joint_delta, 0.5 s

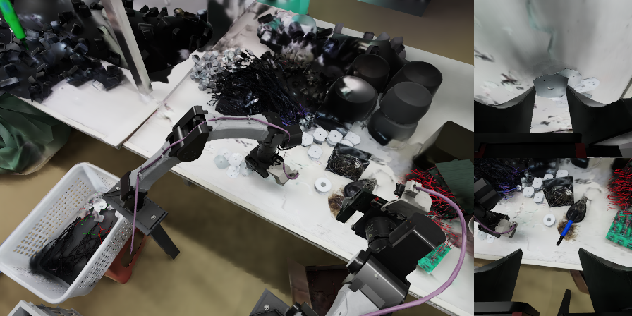R joints -12 52 58 -35 -29 0, 284 -286 284, 85 32 -42, 24 -94 -23, 87. L joints -38 139 119 -74 -1 61, 366 69 32, -5 5 -100, -99 15 6, 47. Camera -92 -187 908, 43 31 -85, 59 -81 0

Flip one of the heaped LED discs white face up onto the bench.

R570556440594373612500 L525224204740605542489
